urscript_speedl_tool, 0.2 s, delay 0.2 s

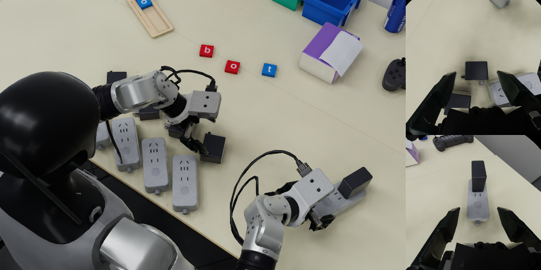R 227 910 399, 71 58 39, 49 -1 -87, 71. L 10 899 547, 59 80 -12, -20 0 -98, 77. Camera 966, 0 85 52, 100 0 0

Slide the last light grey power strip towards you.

speedl(in_tool([0.000, 0.000, 0.000, 0.00, 0.00, 0.00]), a=5) # right
rq_move(37) # right
speedl(in_tool([-0.003, 0.003, 0.002, 0.00, 0.00, 0.00]), a=5) # left
rq_move(16) # left
